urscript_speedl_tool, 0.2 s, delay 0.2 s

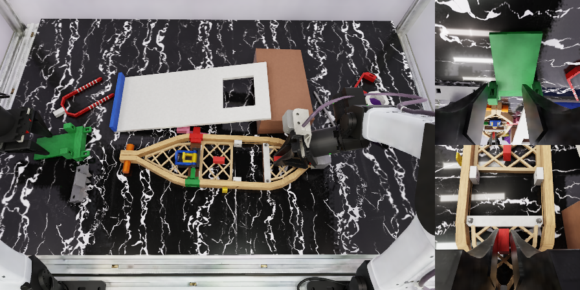R 153 687 309, -88 48 1, 1 0 100, 13. L -397 670 338, 9 100 0, -7 0 100, 41. Camera 724, 1 89 45, 100 -1 0

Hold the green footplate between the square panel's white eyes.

speedl(in_tool([0.000, 0.000, 0.000, 0.00, 0.00, 0.00]), a=5) # right
rq_move(255) # right
speedl(in_tool([0.000, -0.001, 0.002, 0.00, 0.00, 0.00]), a=5) # left
rq_move(133) # left
